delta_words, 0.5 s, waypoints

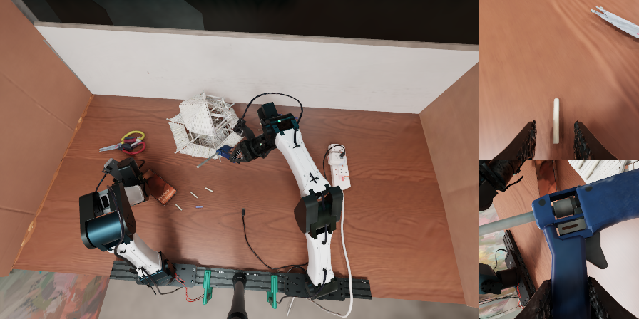R -15 716 319, -77 62 -17, 47 72 51, 23. L -490 879 315, -73 54 42, 50 1 87, 23. Camera 914, 0 92 40, 100 0 0

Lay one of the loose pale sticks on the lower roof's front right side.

R right 18 down 7 away 17 tipaway 6 ccw 1 tipright 2 close 23 L right 0 tipaway 0 open 1
